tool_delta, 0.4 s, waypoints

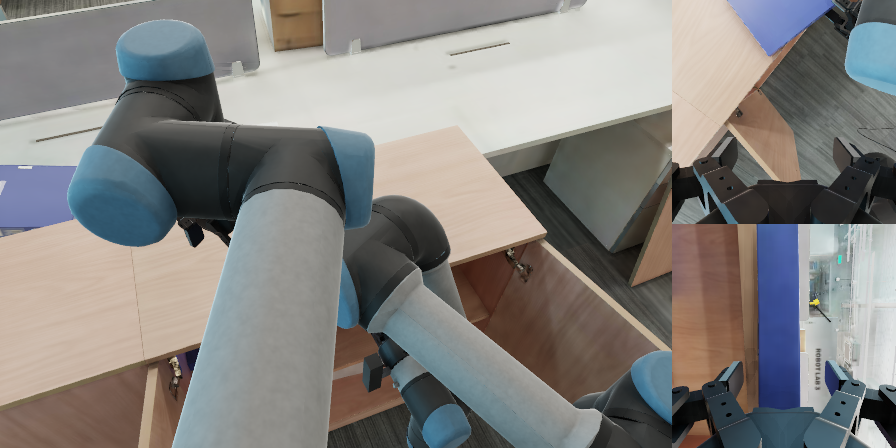R 65 830 511, -41 4 91, -1 -100 4, 72. L -146 509 382, 0 100 0, 87 0 -50, 85. Camera 1263, 0 76 65, 100 0 0

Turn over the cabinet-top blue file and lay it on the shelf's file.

R497497508496498499500 L500500500500500500500
